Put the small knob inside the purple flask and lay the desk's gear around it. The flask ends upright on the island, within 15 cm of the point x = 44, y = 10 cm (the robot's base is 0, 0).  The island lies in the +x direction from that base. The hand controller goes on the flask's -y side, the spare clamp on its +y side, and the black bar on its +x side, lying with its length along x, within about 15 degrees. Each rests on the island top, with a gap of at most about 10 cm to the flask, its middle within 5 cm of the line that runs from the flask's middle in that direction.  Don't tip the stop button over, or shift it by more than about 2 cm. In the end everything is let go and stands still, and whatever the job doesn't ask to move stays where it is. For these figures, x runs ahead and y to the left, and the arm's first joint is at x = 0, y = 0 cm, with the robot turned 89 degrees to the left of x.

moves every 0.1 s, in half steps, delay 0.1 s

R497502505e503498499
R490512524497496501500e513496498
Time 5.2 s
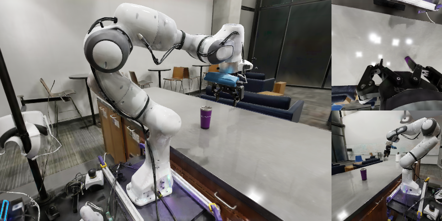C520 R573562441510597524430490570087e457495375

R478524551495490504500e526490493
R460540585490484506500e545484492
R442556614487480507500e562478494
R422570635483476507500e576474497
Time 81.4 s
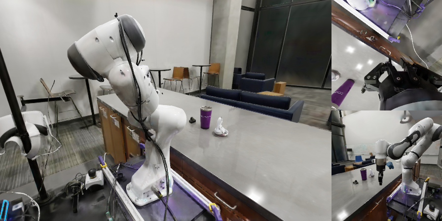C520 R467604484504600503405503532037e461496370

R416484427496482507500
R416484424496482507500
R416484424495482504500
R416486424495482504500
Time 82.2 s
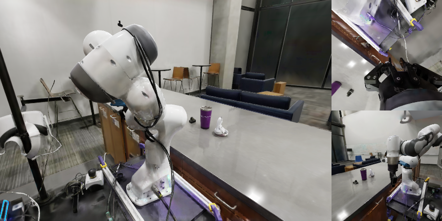C520 R446601465501600501401501515037e473506350

R425488411496482503500
R428488410496482503500
R431492407496482503500
R433492404497482501500
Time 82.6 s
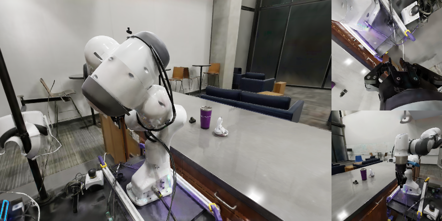C520 R437600454501600501400501506037e481512344

R436494403497482501500e560550459
R441496397499482502500e565554462
R445498394498482504500
R450498393498482504500
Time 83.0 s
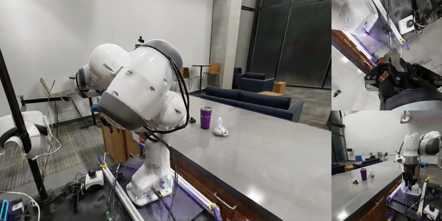C520 R429600442501600501400501498037e490517339

R458502390497480501500
R466506388497480501500
R471510388497482501500
R475514388496482503500
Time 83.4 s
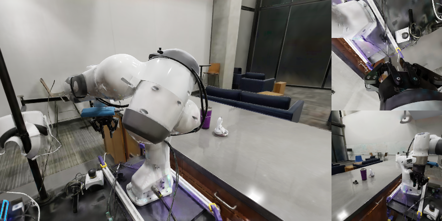C520 R424600429501600502401501489037e501523336

R478518387496482503500e579556492
R482520389497482501500e575554494
R483522390497482501500
R482526389497480501500
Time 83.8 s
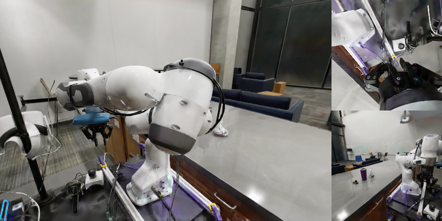C520 R421603415500600502402500481037e512529336

R482528389496480500500
R482534389496480500500
R479536390496480500500
R476538390496480500500
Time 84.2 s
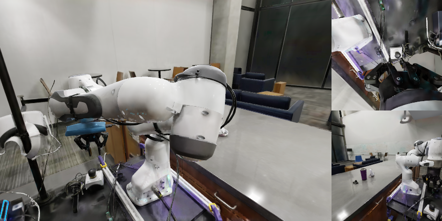C520 R419608402500600502404500473037e521533337

R470544394496480500500
R464548397497480501500
R462552401497482501500e495498497
R458560403496482500500
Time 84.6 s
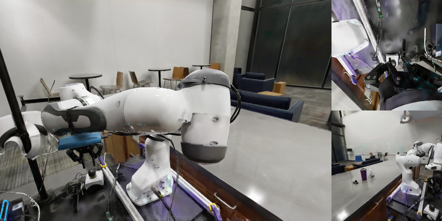C520 R416615391500600503406500465037e524535338

R454566406494482499500
R456566411492482498500
R462550426492486498500
R461546441490488497500
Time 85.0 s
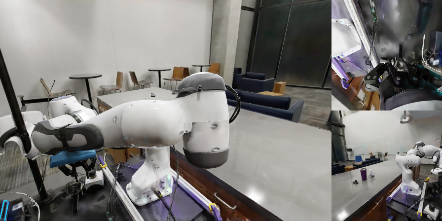C520 R412623382499600505409501459037e523537337

R461542450490490497500
R463542454490490497500
R464538456489488499500
R467532456489488499500
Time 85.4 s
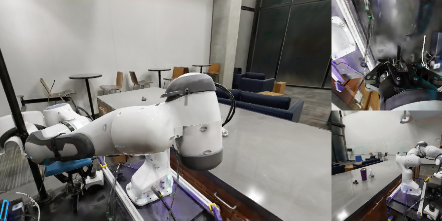C520 R408629380500600505409502458037e518537335

R471526456489488499500
R474524455489490499500
R475524453489490499500
R477524454489490499500
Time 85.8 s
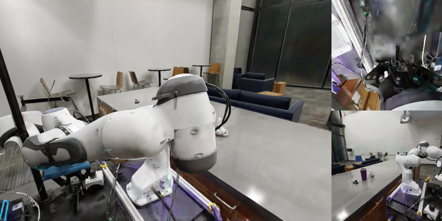C520 R406632380500600505410502457037e514537333

R476522456491490500500
R479516458490490502500
R482512457488490501500
R484508458488490501500
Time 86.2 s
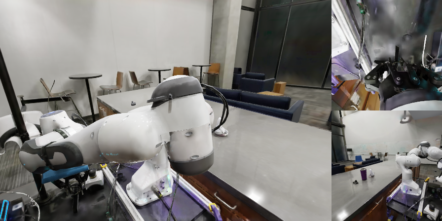C520 R405635379500600505410502456037e512538332

R486506459489490499500
R486506459489492499500
R486506459489492499500
R489506465491494500500
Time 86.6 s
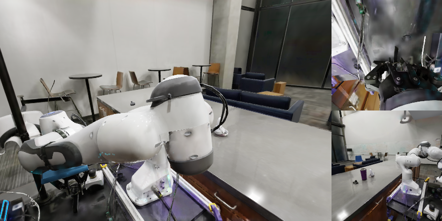C520 R404635379500600504411502455037e512538332

R492504476493496501500
R498502487
R500502496
hold
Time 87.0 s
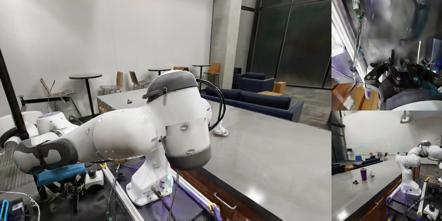C520 R403636374500600500412500453037e510535333

hold
R502500505
R502500505
R500500504
R500500504
R500500504
R501500503
R501500503
R501498503
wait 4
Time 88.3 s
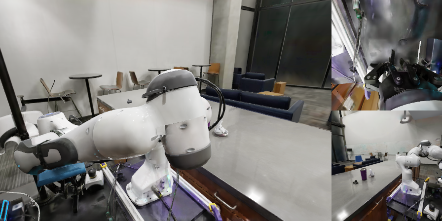C520 R403636374500600500412500453037e510535333

hold
hold
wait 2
R503526499
R501548503
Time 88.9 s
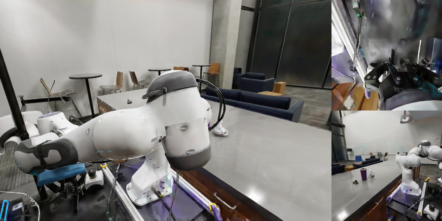C520 R402636374499600500412500453037e510535332

R500548504
R496552512
R492548511
R489538508
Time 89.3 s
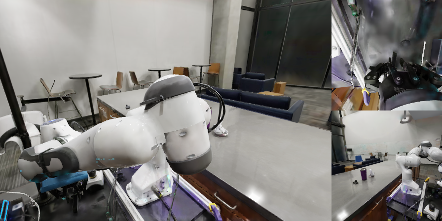C520 R404643374500600500411500453037e509538331

R488532505
R487526500
R486526497
R486526497
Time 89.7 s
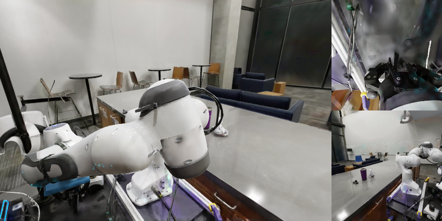C520 R404647375500600500411500454037e507539330

R488526498e469496495
R487526500e469496495
R488522498
R487520495
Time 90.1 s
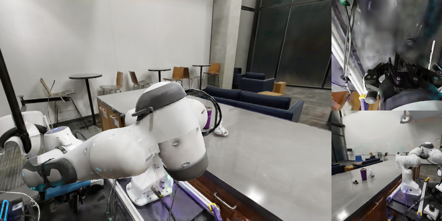C520 R404650375500600501411500454037e506540330

R488520493
R488518493
R488514493
R487510495
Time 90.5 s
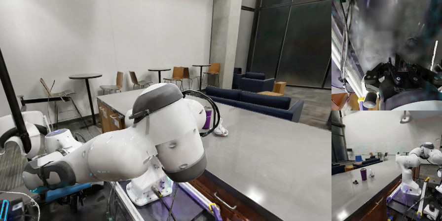C520 R404653375500600501411500454037e505541329

R487506495
R488506496
R489506494
R489506494
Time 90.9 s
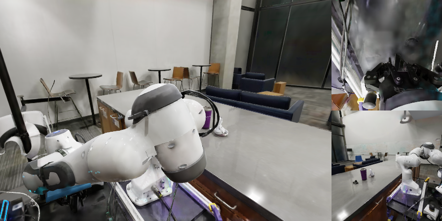C520 R404653375500600501411500454037e504541329

R491504495
R493502496
R497500496
hold
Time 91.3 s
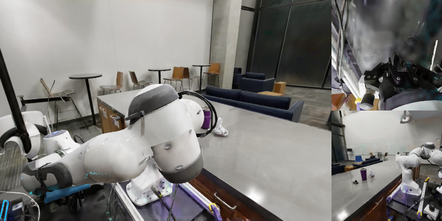C520 R402654375499600501412500453037e503541329

R505500496
R505500496
R505500496
R504498497
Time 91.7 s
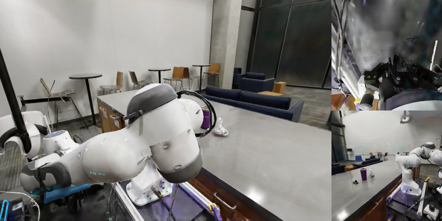C520 R402654375500600500412500453037e502541329

hold
hold
hold
R503498504
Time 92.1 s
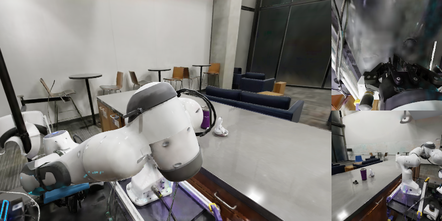C520 R402654374500600500412500453037e502540329

R503498504
R503498504
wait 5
R500498500500498500463
R500498500500498500463
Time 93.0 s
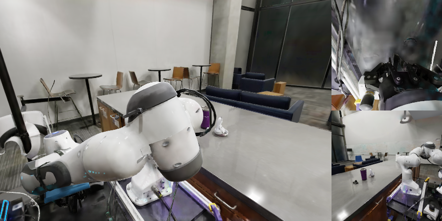C520 R402654375500600500412500453035e502540329

R500498500500500500466
R500498500500500500476
R500498500500500500481
R500498500500500500482
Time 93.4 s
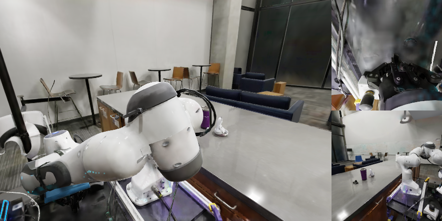C520 R402654375500600500412500453018e502540329

R500498500500500500482
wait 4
R510492485
R519486469
R532482442
R544480424
R551482416
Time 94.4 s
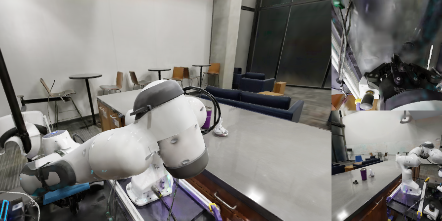C520 R404652370499600500413499451018e507539331

R544448428
R536414444
R526382477e562432558
R524370501497506496490e551428558
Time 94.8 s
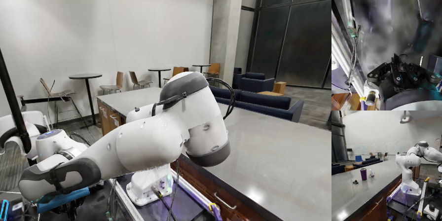C520 R409643360498600502413499450018e520535336

R530384543494508495490
R532400573495508493490
R531428587495508493490
R529446587497504494490
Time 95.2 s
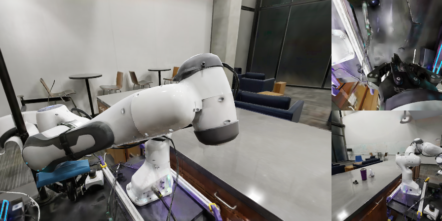C520 R412624366497600502412499452018e527526344

R525456581
R523458577
R520456578
R517456579
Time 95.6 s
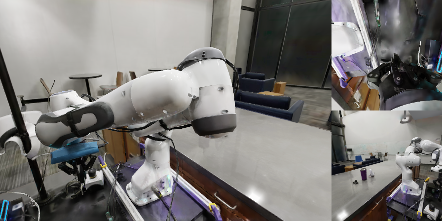C520 R415617380499600500412500453018e527523346

R515456583500498500490
R511458587500496500490
R507458590
R505460593501496498490
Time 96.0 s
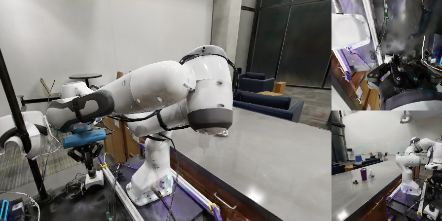C520 R417612392499600500413499452018e526521347

R504462595
R503462594501496498490e434506463
R501466593500494500490e426498465
R500468595500492500490
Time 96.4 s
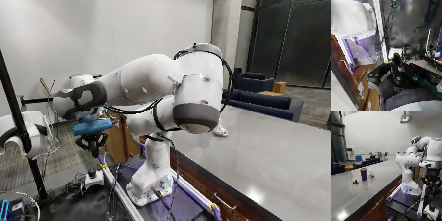C520 R418608406499600500414499449018e520520345

R500470595501492498490
R497474596499492497490
R495476597498490499490
R487476597500490500490
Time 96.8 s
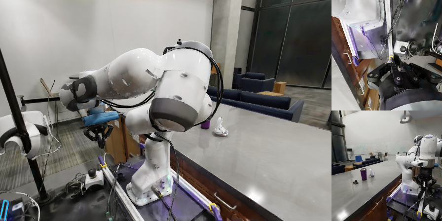C520 R420605420500600501416500446018e510517343

R491476599500488500490
R495478599500488500490
R500478599497488501490
R508480597497486501490
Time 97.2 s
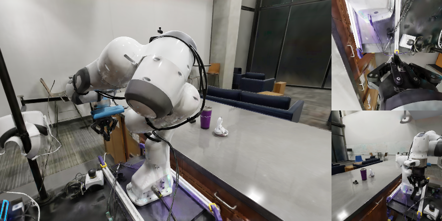C520 R422603434500600501419501441018e499510345

R514482598499484502490e423456539
R519482598499484502490e429460542
R527482595502484501490
R534482595502484501490
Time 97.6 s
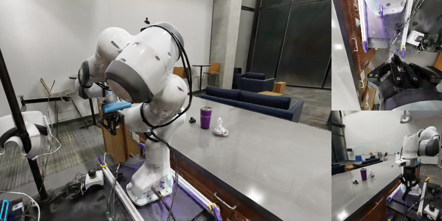C520 R427602447500600500424500435018e490504350

R536482591502482501490
R541484589501482503490
R547484588501482503490
R549486587502482501490
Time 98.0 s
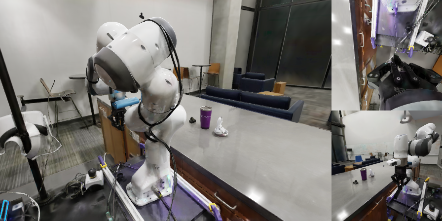C520 R434602459501600499431500428018e484499356

R554486587502482501490
R556484586502482501490
R556484586502482501490
R559482585502482501490
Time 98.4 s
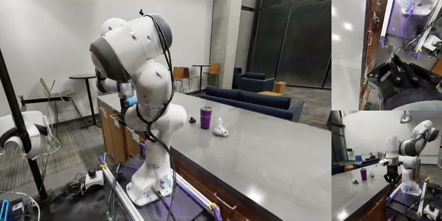C520 R444602469501600499438500422018e480495363

R561482586504482502490
R561482586503482504490
R563484587503482504490
R565484586502482501490
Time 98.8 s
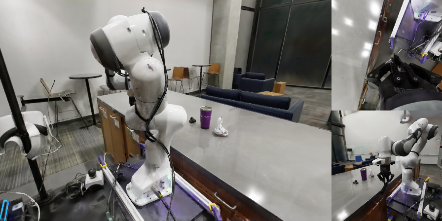C520 R454602479500600499446499416018e478491371

R565484586502482501490
R565482586502482501490
R566482589504482502490
R567482587504482502490
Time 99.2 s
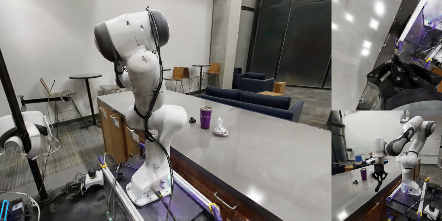C520 R465601489501600498454499411018e477487381

R569482588504482502490
R572482587504482502490
R572482587504482502490
R573482588504482502490
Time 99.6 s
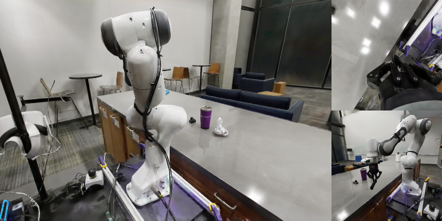C520 R475601498500600498463499407018e479484391

R575482589504482500490
R575482589504482500490
R575482589503482499490
R577482590502482501490
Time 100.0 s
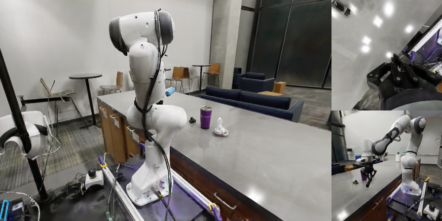C520 R486601507500600498473499404018e481483401

R578482588504482502490
R580480589504482502490
R581480587504482500490
R579480587504482500490
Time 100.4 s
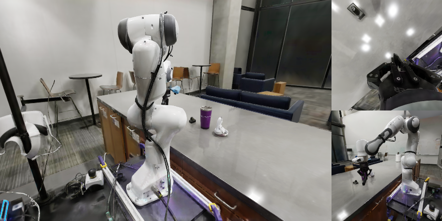C520 R496601516500600498481498402018e485482410

R579480587503482499490
R579480587502482501490
R580480585502482501490
R582480581502482501490
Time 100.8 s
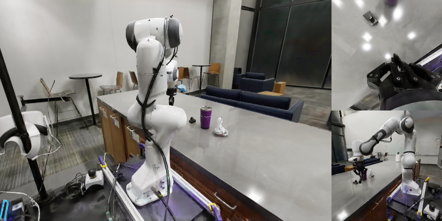C520 R508601527500600499492499400018e490483421

R583480578500482500490
R584480573499482502490
R584480571499482502490
R588480569499482502490
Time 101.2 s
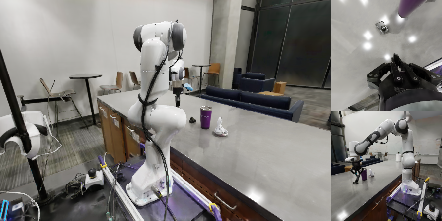C520 R520601537500600500501500400018e495486430

R589482567499482502490
R590484565499482502490
R591486564499482502490
R590486561499482502490
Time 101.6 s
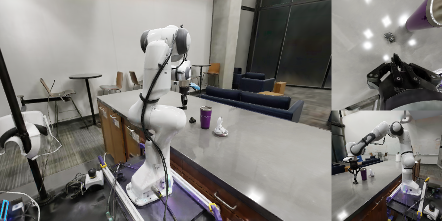C520 R532602544500600500511500401018e500489439

R592488557499482502490
R593488556499480502490
R594490554499480502490
R595490552501482503490
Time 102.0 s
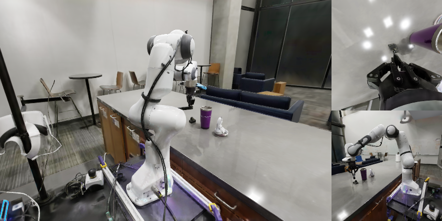C520 R545604551501600499521499402018e506494446

R596492550501482503490
R597492548501482503490
R598492545501482503490
R599492543501482503490
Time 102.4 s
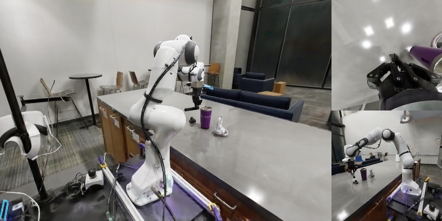C520 R559607556501600499530499405018e512501453

R598492542501482503490
R600494534501482503490
R601494528501482503490
R601494523501482503490
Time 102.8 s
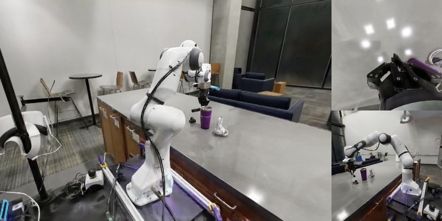C520 R573609559501600499539499408018e519508458

R600494507501482503490
R598496495504482502490
R592496483504484502490
R586498470503486504490
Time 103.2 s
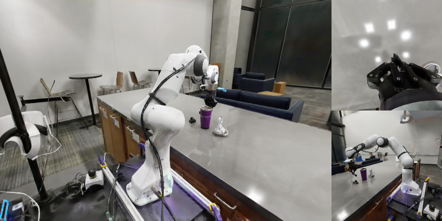C520 R587613558501600498548498412018e525514460

R580500463504486502490
R572500461504488502490e549510471
R558514472504490502490e548512473
R541526486505494503490
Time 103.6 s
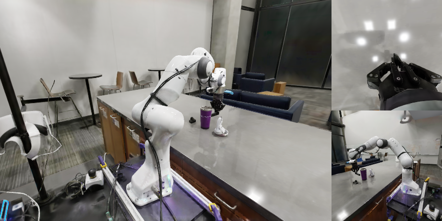C520 R598617551501600497554497416018e531517459

R524516501508496502490
R514520512509498500490
R505516516509498500490e528512485
R502510517509500500490e528510481
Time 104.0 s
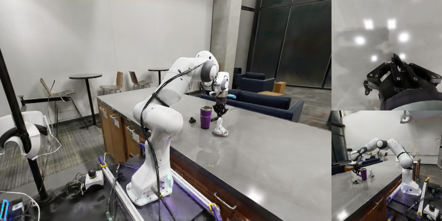C520 R602625548500600496557497418018e535520458

R504506514508502502490
R508500511508506502490
R510496512507506499490
R509494514507506499490
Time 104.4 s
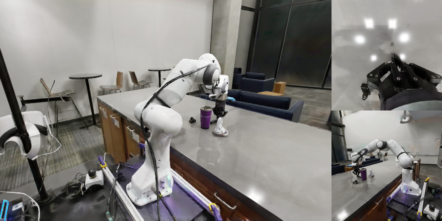C520 R602630548499600496559497419018e538523457

R506490514507506499490e522504480
R507492513507506499490e526504477
R508496511509508500490
R509500509508508502490
